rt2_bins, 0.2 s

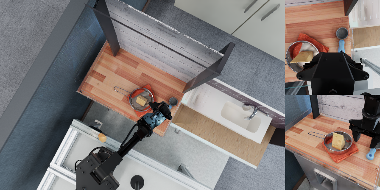R 287 -91 76, 18 -2 -98, -10 -100 0, 38. Camera 236 -42 902, 8 5 -100, 49 -87 0

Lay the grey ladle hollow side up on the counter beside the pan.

0 136 114 113 128 128 129 71
